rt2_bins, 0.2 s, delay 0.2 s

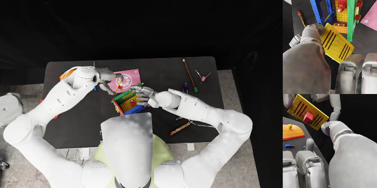R 429 10 253, 26 94 21, 4 -23 97, 27, tips -41 -75 199, -38 -107 197, -20 -74 103, 1 -77 96, 20 -84 87. L 442 92 255, -20 -26 -95, 93 -37 -10, 70, tips -54 54 203, -55 139 203, -20 74 102, 0 76 96, 18 82 86. Camera 58 -20 1217, 33 -2 -94, -3 -100 1

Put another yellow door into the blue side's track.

0 128 129 128 126 127 129 178 128 128 128 128 128 128 128 128 128 128 128 128 128 128 128 129 126 129 128 128 128 183 128 128 128 128 128 128 128 128 128 128 128 128 128 128 128
